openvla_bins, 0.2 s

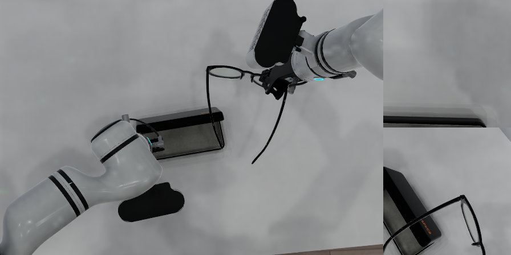R 129 -86 825, -29 6 96, 40 -90 18, 3. L -97 40 919, -5 3 100, -98 18 -5, 5. Camera 924, 0 -27 -96

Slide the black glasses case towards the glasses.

128 128 128 128 128 128 0 132 127 128 128 129 129 0
